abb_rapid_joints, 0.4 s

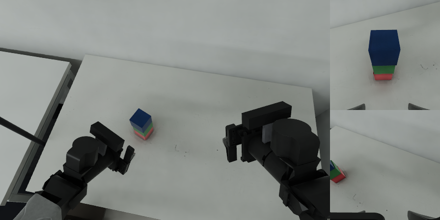R joints 26 81 72 -29 -2 -2, 353 -122 219, 69 38 -61, 48 -88 0, 74. L joints -14 62 28 -2 9 5, 291 206 90, 75 -34 -58, -40 -91 1, 74. Camera 144 34 767, 42 9 -90, 20 -98 -1
T_ROB_R: MoveAbsJ [26.2,81.0,72.0,-29.0,-2.0,-1.5], vmax, fine, tool0;
T_ROB_R: g_MoveTo 73.5;
T_ROB_L: MoveAbsJ [-13.6,62.1,28.5,-2.0,8.9,5.1], vmax, fine, tool0;
T_ROB_L: g_MoveTo 73.7;

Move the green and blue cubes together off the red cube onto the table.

T_ROB_R: MoveAbsJ [8.3,73.2,70.8,-40.5,3.1,2.6], vmax, fine, tool0;
T_ROB_R: g_MoveTo 73.3;
T_ROB_L: MoveAbsJ [-15.7,84.0,37.1,17.5,6.5,3.2], vmax, fine, tool0;
T_ROB_L: g_MoveTo 73.8;
